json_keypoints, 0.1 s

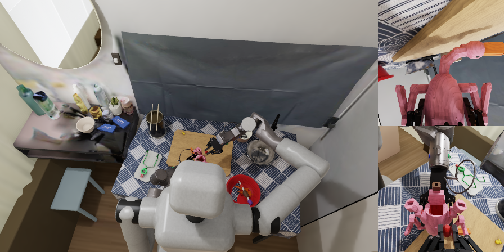R 364 -49 216, -29 72 -63, 80 54 25, 14. L 346 -16 123, 57 -74 -36, 82 51 26, 62. Camera -181 10 1243, 56 4 -83, 7 -100 0
{"right": {"points": [398.5, -136.1, 290.7, 350.1, -58.5, 211.3, 376.9, -40.3, 219.8]}, "left": {"points": [277.5, 73.2, 165.9, 379.4, 5.1, 133.6, 312.2, -36.3, 112.3]}}

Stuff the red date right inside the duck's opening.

{"right": {"points": [372.8, -142.3, 299.7, 325.9, -53.5, 233.3, 342.2, -43.2, 238.5]}, "left": {"points": [277.5, 73.3, 166.0, 362.8, -5.1, 128.5, 329.0, -26.0, 117.8]}}
